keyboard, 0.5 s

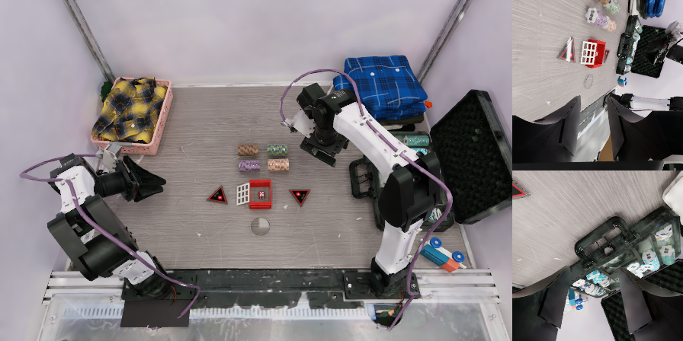R 214 796 513, 15 96 23, 54 -27 80, 56. L -284 796 423, 71 46 53, 44 -88 19, 33. Camera 955, -2 87 50, 100 2 0

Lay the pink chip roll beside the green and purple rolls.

R> d20 r3 s2 e4 j1
